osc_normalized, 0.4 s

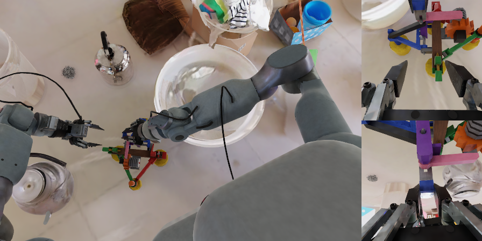R 431 154 250, 37 60 -71, -85 52 0, 20. L 469 238 233, -26 -58 -77, -86 50 -8, 58. Camera 110 68 1198, 28 -14 -95, -44 -90 0

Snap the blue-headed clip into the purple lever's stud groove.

[0.000, 0.000, 0.000, 0.000, 0.000, 0.000, 1.00, -0.024, 0.041, -0.130, 0.060, -0.013, -0.001, 0.01]
